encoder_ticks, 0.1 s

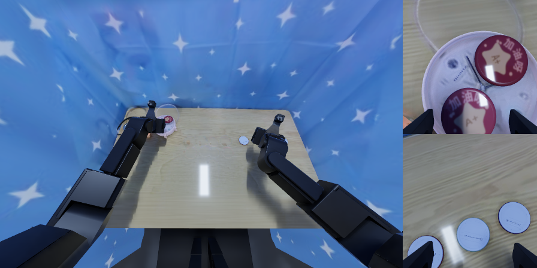R joints -6 27 40 -105 -21 -67 49, 501 -266 107, 64 -30 -71, -42 -91 0, 62. L joints 12 -21 -18 85 23 6 -55, 588 238 70, 58 -9 -81, -16 -99 0, 60. Torso joints 32. Base. Camera 218 27 613, 50 -1 -87, -1 -100 1
1978,2359,2502,852,1808,1288,2604,62,2183,1813,1849,3016,2307,2111,1420,60,32,0,0,2048

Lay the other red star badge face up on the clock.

1978,2359,2502,852,1808,1288,2604,63,2129,1813,1863,3097,2283,2154,1429,61,32,0,0,2048
